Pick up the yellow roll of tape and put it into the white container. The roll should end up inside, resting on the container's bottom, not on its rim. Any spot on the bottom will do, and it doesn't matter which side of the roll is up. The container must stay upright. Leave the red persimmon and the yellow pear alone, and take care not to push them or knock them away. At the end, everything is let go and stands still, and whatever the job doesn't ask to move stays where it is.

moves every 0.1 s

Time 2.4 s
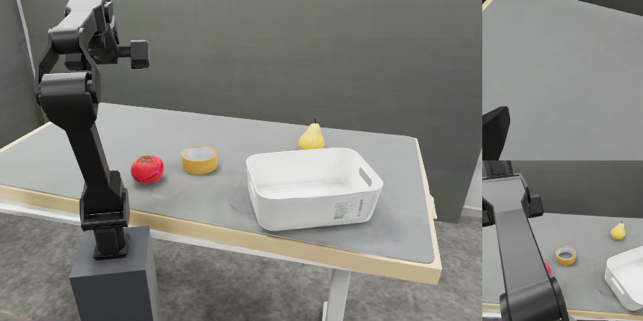C528 R420573502486564576599502517086

R508511505497503500500
R531540515488512500500
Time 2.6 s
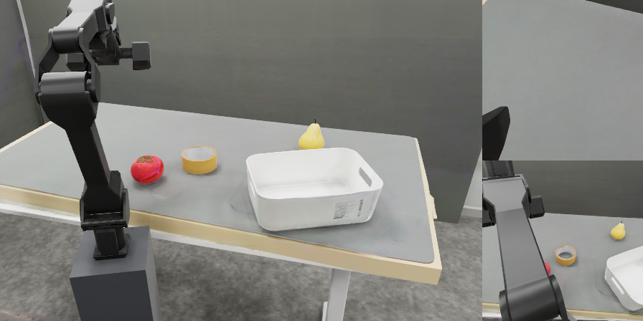C528 R423577504489566574599502513086

R561576520477523500500
R581599511470531502500
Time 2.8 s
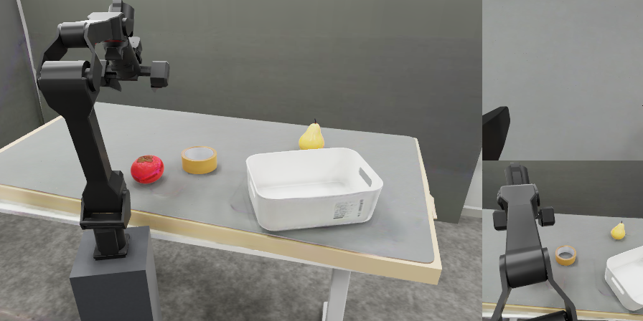C528 R437593508501579562600503494086

R585603494470532503500
R572589481474528504500
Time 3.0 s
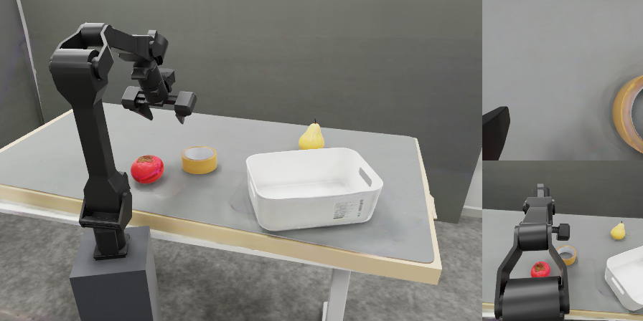C528 R453614505511590543596502472086

R546557481483518503500
R518523490493508502500
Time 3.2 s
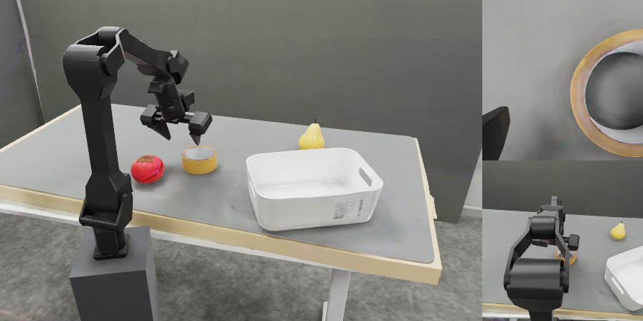C528 R461623502514594532592500461086

R503504498
hold
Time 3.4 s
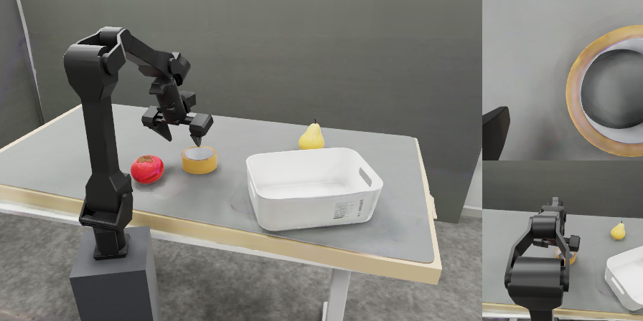C528 R461623502514594532592500461086

hold
hold
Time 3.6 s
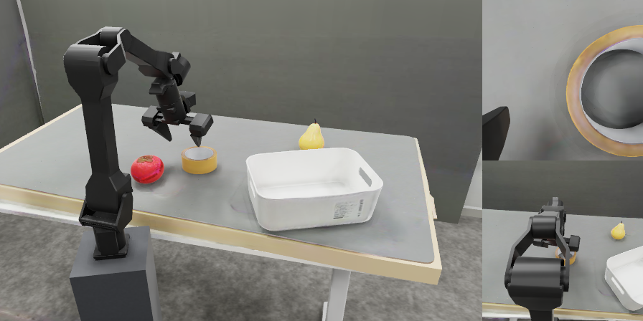C528 R461623502514594532592500461086

R500503501500500500476
R499508503500500500476
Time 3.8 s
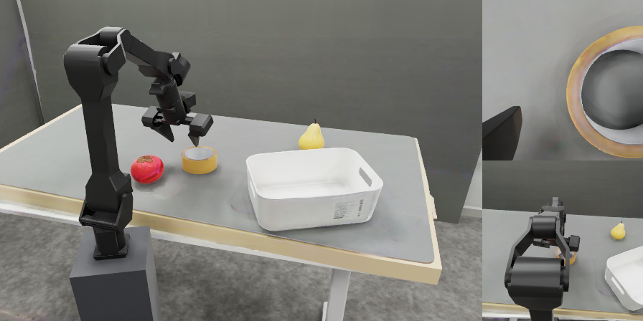C528 R461624502514594532592500461062

R499510504500500500490
R499510503500500500509
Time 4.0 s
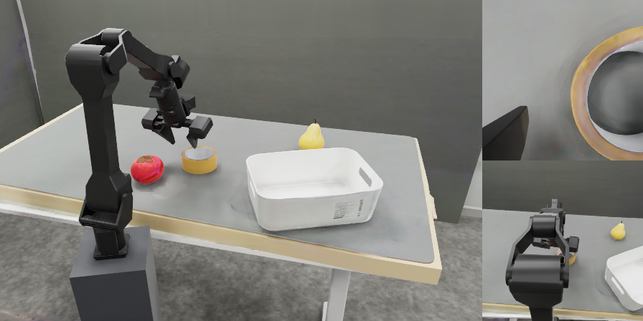C528 R461626503513594532592500461063

R500509503
R499508503
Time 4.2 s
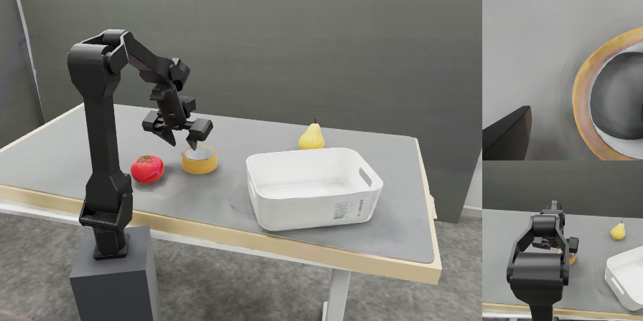C528 R461628503513594532592500461061

R500506502
R500506502500500500483
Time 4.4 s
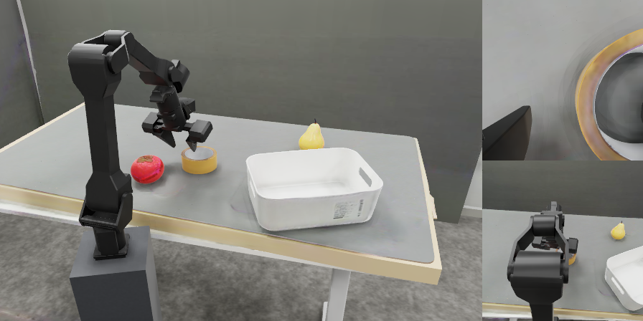C528 R461629504513594532592500461055

R500506502500500500483
R500507502500500500495
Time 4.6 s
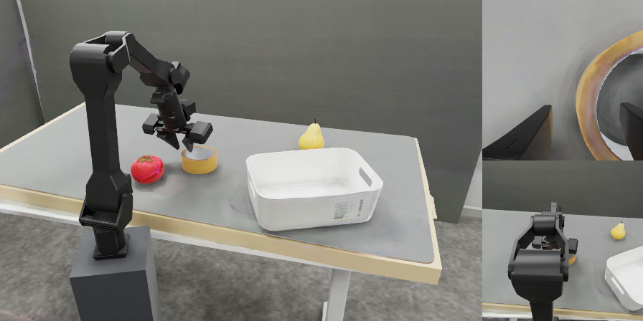C528 R461630504513594532592500461042

R500506501500500500507
R500505501
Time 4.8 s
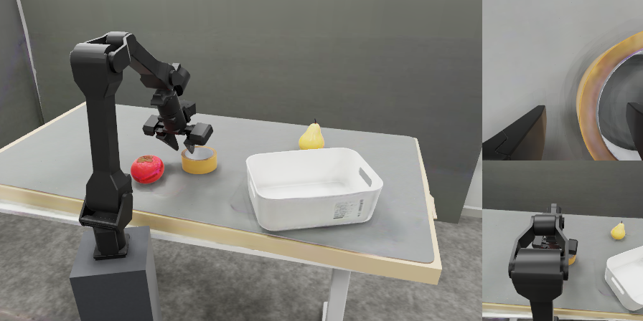C528 R461631504513594532592500461044

R500505501
R500503501
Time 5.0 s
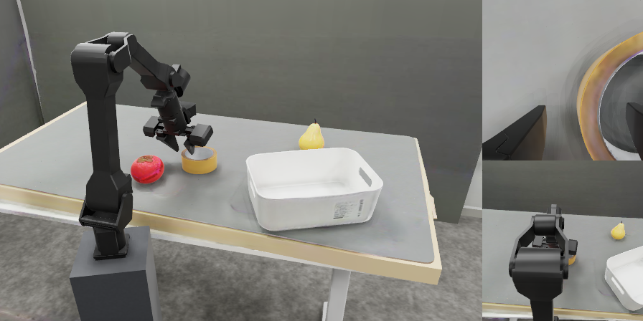C528 R461632504513594532592500461044

R500503501500500500480
R500505501499500500480
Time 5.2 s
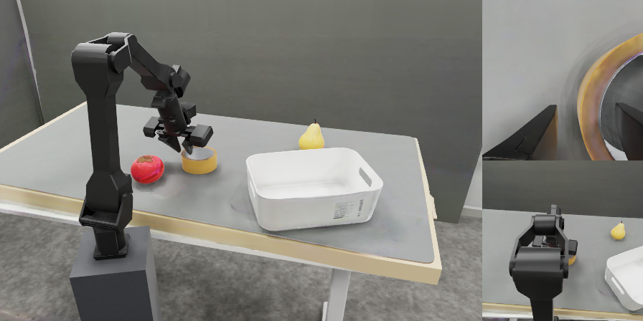C528 R461633505513594532592500461024

R500505501499500500493
R499504502500500500508
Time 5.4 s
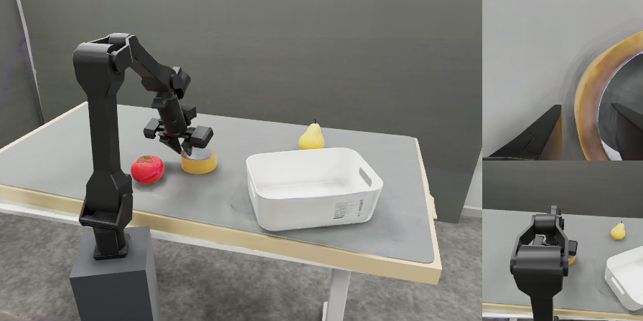C528 R461634505513594532592500461025

R500505501
R500506501
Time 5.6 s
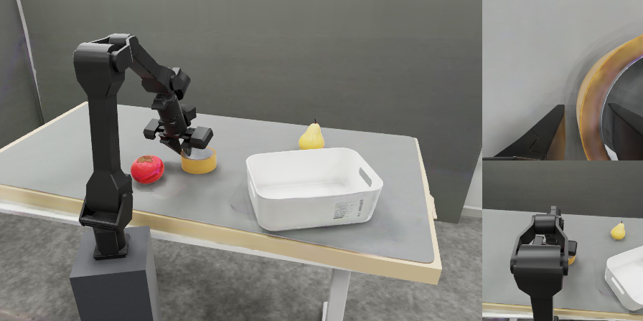C528 R461634505513594532592500461023

R500505501
R500503501
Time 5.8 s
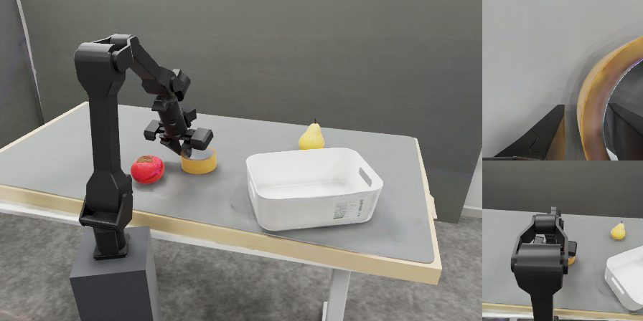C528 R461635505513594532592500461023

R501503500500500500477
R501503500500500500477
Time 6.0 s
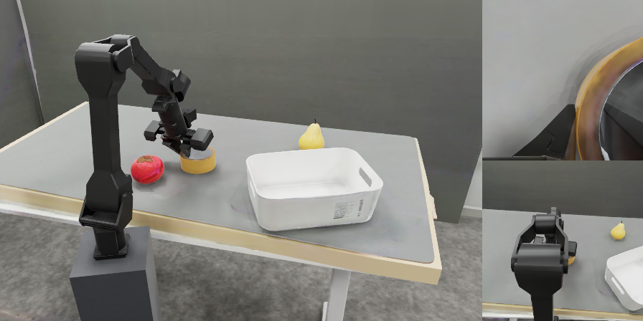C528 R461635506513594532592500461011

R500502500500500500489
R499501499499500500490
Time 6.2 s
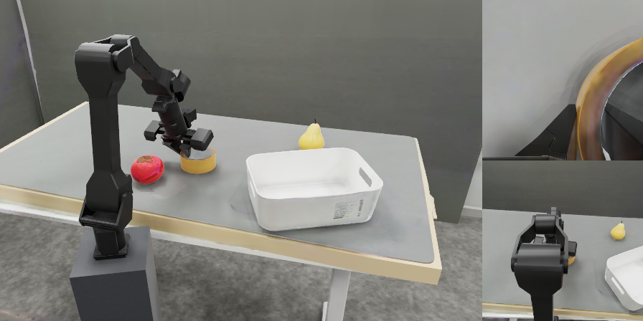C528 R461635506513594532592500461011

R500501500499500500490
hold
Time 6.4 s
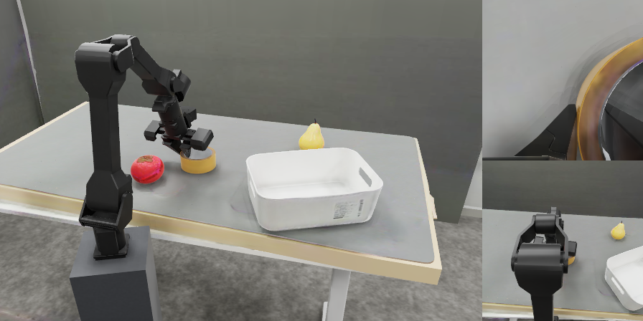C528 R461635506513594532592500461011

hold
hold
R505489496
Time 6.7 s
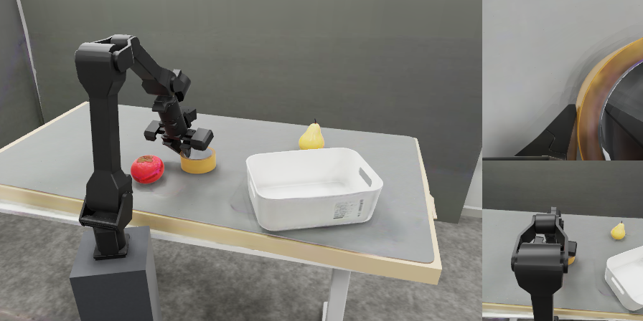C528 R461635505513594532592500461011

R510477494
R522465489502500498490
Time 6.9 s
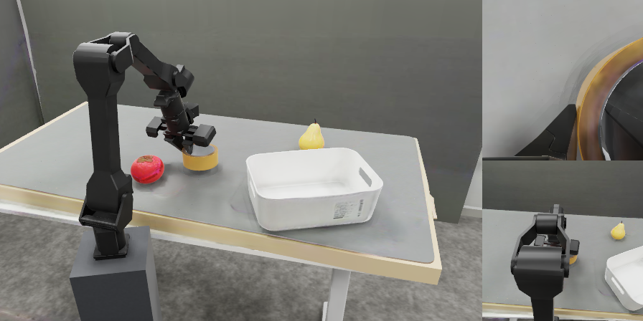C528 R464630503514594531592500461011

R531460485503499497490
R537460480503498496490
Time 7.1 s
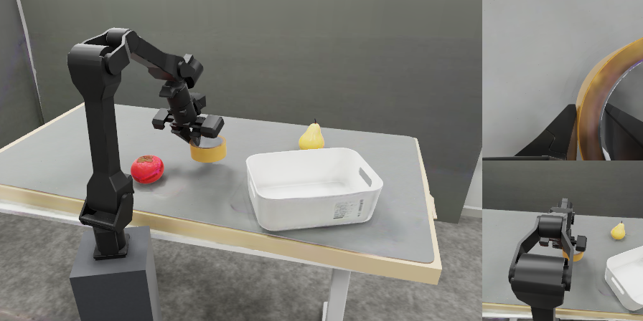C528 R471623500515593533592498461011

R537462480502498497490
R538463479502499497490
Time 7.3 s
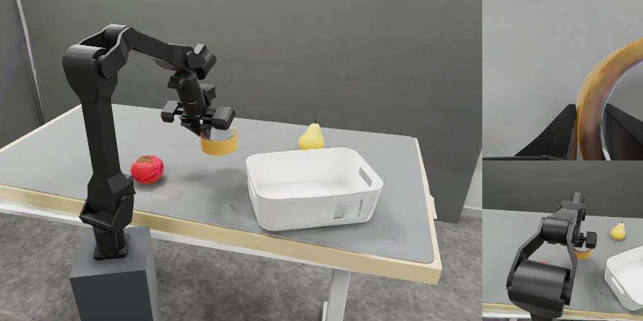C528 R478615496517592534593497462011

R539464479502499497490
R540465479502498496490
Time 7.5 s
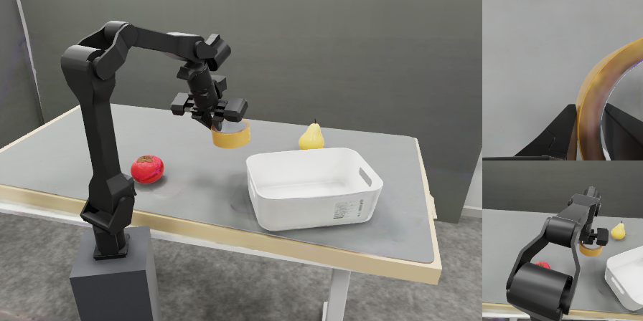C528 R486608492518592536593496463011

R539466478502498496490
R540466478502499496490
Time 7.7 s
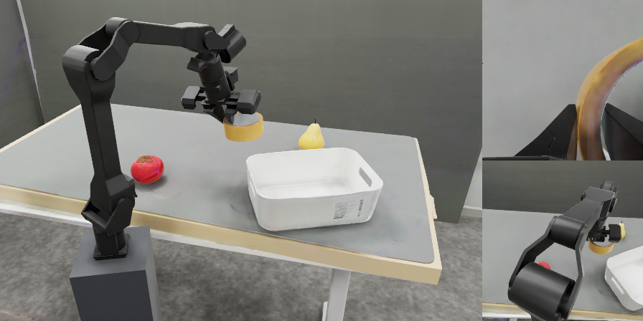C528 R494602488520591537593494464011

R540466478502499497490
R541467477502498497490
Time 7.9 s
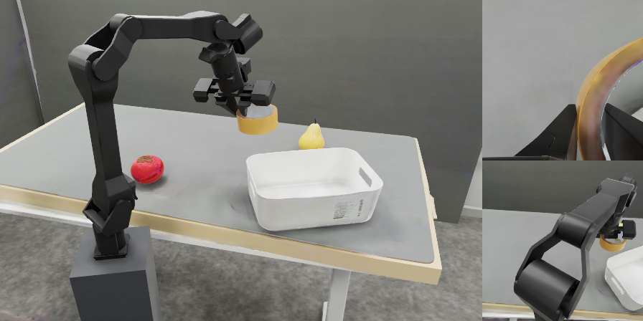C528 R503595483521590539593493464011

R540468477502498497490
R540468477502498496490
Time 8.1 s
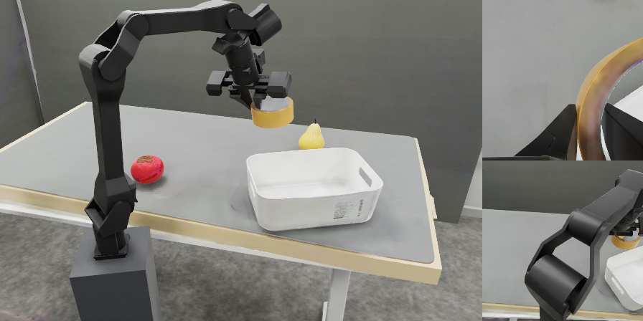C528 R511589478523589540594492466011

R540468477502499497490
R537471480502499497490
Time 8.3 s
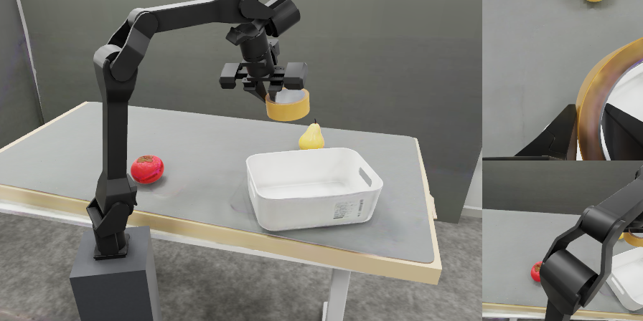C528 R519583474524588542594491466011

R532475482502499497490
R518486491
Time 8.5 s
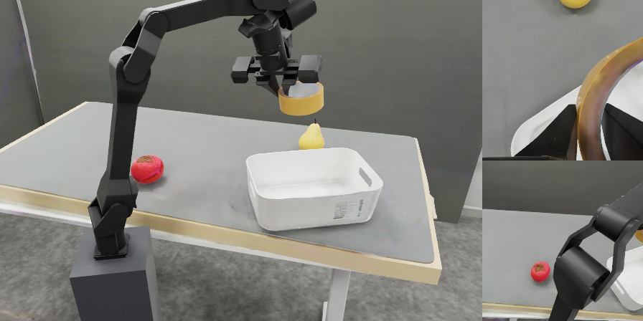C528 R525579471525587543594490466011

R505495498
hold
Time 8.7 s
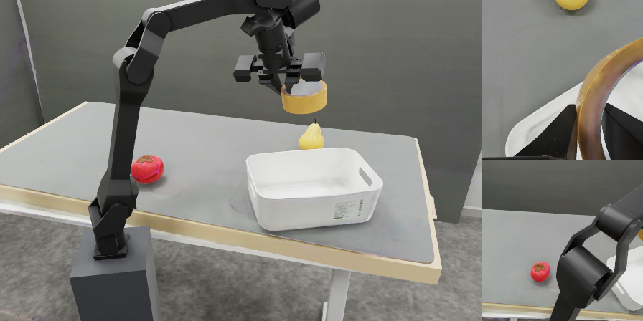C528 R525579471525587543594489467011

hold
hold
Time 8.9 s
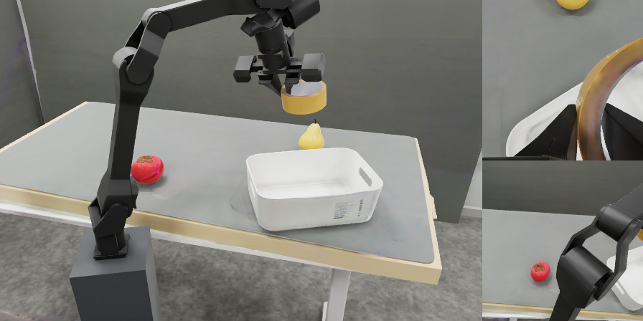C528 R525579471525587543594490467011

hold
R508513498499499501490
R527551491495496505490
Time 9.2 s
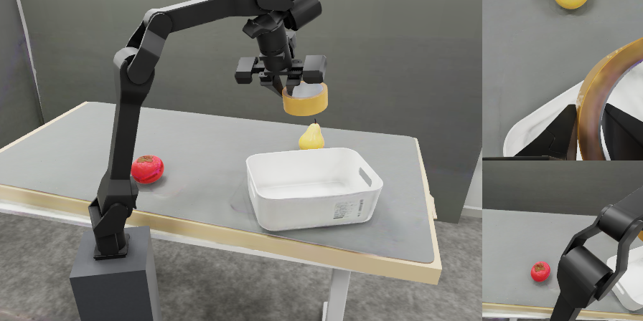C528 R528583470524587543594490468011

R541596481492493509490
R540623470491492512490
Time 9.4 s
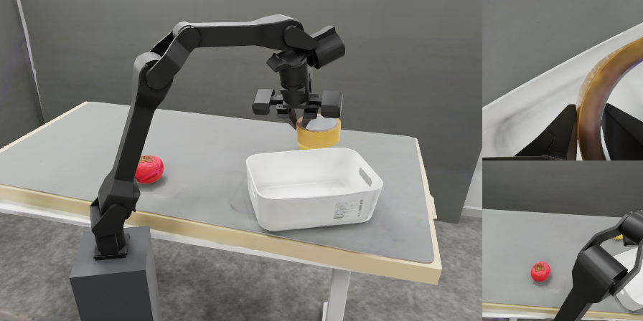C528 R536604466515591538596496473011

R524617466493492511490
R510578474496494508490
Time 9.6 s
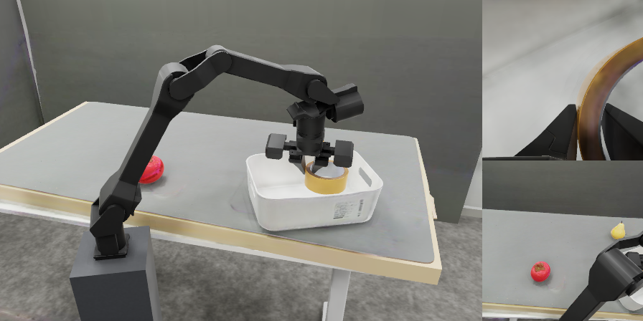C528 R540626458506594535598502478011

R502533489499497503490
R501505499
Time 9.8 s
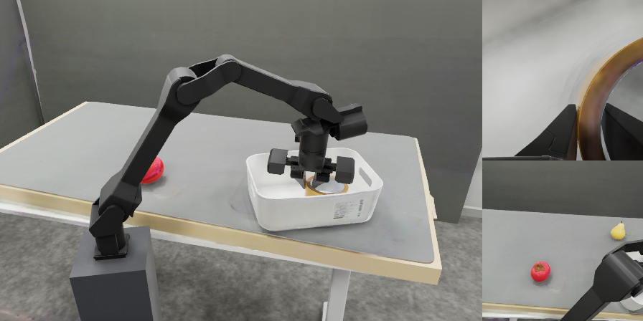C528 R540631457504594535598504480011

hold
hold
